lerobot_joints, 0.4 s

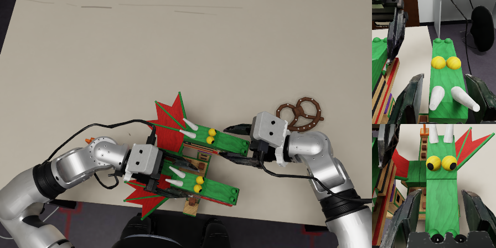R joints -97 -87 84 -2 82 12 60, 284 -93 234, 14 86 -49, 98 -18 -3, 44. L joints -72 67 -45 -24 -80 27 -43, 198 -29 241, -17 -95 -25, -98 18 1, 45. Camera 99 -30 919, 30 3 -95, 9 -100 0
{"right_j1.pos": -97.2, "right_j2.pos": -86.7, "right_j3.pos": 84.2, "right_j4.pos": -1.8, "right_j5.pos": 81.9, "right_j6.pos": 11.6, "right_j7.pos": 60.1, "right_grip.pos": 54, "left_j1.pos": -72.2, "left_j2.pos": 67.2, "left_j3.pos": -45.3, "left_j4.pos": -24.3, "left_j5.pos": -80.4, "left_j6.pos": 26.7, "left_j7.pos": -43.3, "left_grip.pos": 55}

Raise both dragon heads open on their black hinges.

{"right_j1.pos": -97.2, "right_j2.pos": -86.7, "right_j3.pos": 84.2, "right_j4.pos": -1.8, "right_j5.pos": 81.9, "right_j6.pos": 11.7, "right_j7.pos": 60.0, "right_grip.pos": 49, "left_j1.pos": -72.6, "left_j2.pos": 65.9, "left_j3.pos": -45.9, "left_j4.pos": -24.7, "left_j5.pos": -80.0, "left_j6.pos": 27.1, "left_j7.pos": -41.7, "left_grip.pos": 50}
